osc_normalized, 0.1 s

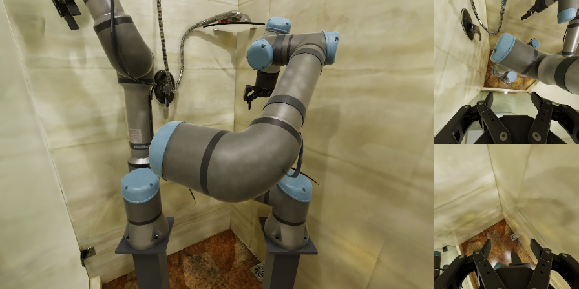R 259 -178 964, 47 0 -88, -1 -100 -1, 88. L 74 395 1232, -1 -36 -93, -76 -60 24, 88. Camera -564 5 1112, 94 -1 -35, 0 -100 1

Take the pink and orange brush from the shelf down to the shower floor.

[0.000, 0.000, 0.000, 0.000, 0.000, 0.000, -1.00, -0.044, -0.047, 0.014, 0.025, -0.020, 0.014, -1.00]
